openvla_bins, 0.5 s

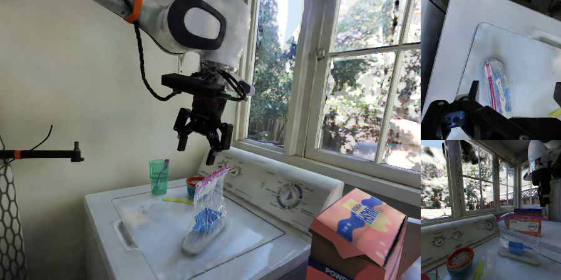R -38 43 535, -26 95 19, -78 -32 54, 84. Camera 414, 8 -98 -17

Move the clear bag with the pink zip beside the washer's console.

157 120 162 139 107 122 255
